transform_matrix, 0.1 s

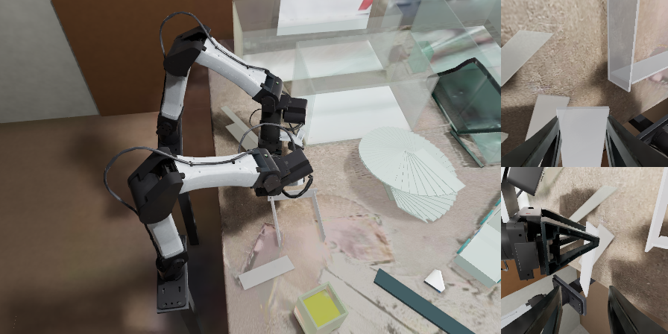R 275 -28 147, 2 70 -71, -1 -71 -70, 44. L 302 45 73, -9 -44 -89, -12 -89 45, 42. Camera 159 -673 1082, 7 58 -81, 99 -12 0
right matrix: 1.000 -0.011 0.020 0.275 -0.022 -0.712 0.702 -0.028 0.007 -0.702 -0.712 0.147; gripper: 0.044
left matrix: 0.989 -0.120 -0.086 0.302 -0.146 -0.887 -0.439 0.045 -0.024 0.446 -0.895 0.073; gripper: 0.042

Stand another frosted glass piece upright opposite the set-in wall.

right matrix: 1.000 -0.027 -0.002 0.272 -0.018 -0.715 0.698 -0.022 -0.020 -0.698 -0.716 0.135
left matrix: 0.997 -0.062 -0.050 0.314 -0.079 -0.793 -0.604 0.022 -0.002 0.606 -0.796 0.108; gripper: 0.031
